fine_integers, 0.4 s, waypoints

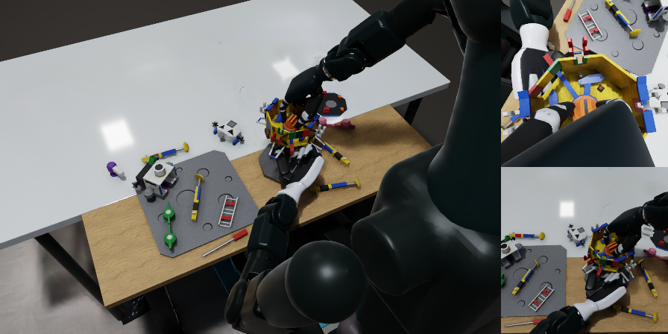R 467 -37 170, -15 42 -90, 91 42 4, 26, tips -32 60 214, -22 101 208, -28 67 143, -46 80 131, -69 89 130. L 470 -43 102, 95 -28 12, -25 -94 -23, 41, tips 6 62 219, 0 122 214, 16 73 153, 34 84 140, 58 94 142. Camera -140 383 901, 56 -28 -78, -45 -89 0
46676,-3685,16977,-14760,-23240,-3935,2644,-3177,6008,21359,-2194,10147,20762,-2790,6670,14303,-4576,8011,13096,-6915,8940,12967,46992,-4332,10168,19930,-5307,23220,4088,565,6173,21898,31,12174,21411,1567,7327,15263,3416,8401,14027,5819,9432,14222

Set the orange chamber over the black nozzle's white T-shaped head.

46745,-3779,17192,-14847,-23197,-4012,2583,-3220,6042,21346,-2201,10103,20750,-2790,6670,14303,-4575,8011,13095,-6914,8941,12966,47011,-4308,9890,20016,-5437,23161,0,551,6097,21902,22,12209,21412,1565,7328,15260,3416,8401,14027,5819,9432,14222
